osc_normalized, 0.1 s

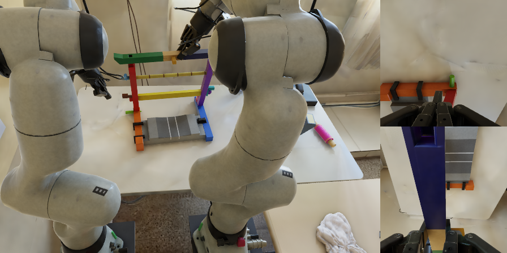R 532 -108 369, -1 51 -86, -100 -7 -3, 27. L 564 184 147, 3 -38 -93, 100 6 0, 0. Camera -317 -1 922, 66 -13 -74, -12 -99 7

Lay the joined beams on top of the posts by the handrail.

[0.001, 0.001, -0.014, 0.000, 0.000, 0.000, 1.00, 0.000, 0.000, 0.000, 0.000, 0.000, 0.000, 0.99]
